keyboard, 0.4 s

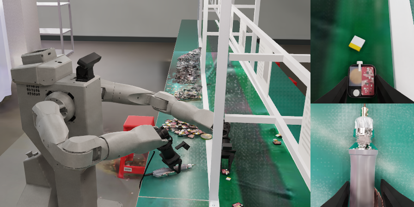R 98 888 1522, 37 92 16, 41 0 -91, 41. L 334 894 1528, -4 72 -69, -100 0 5, 36. Base. Camera 906, 0 34 94, 100 0 0

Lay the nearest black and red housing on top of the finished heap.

R> a5 r13 w1 j2 x14 L> d2 r38 s2 l1 x14
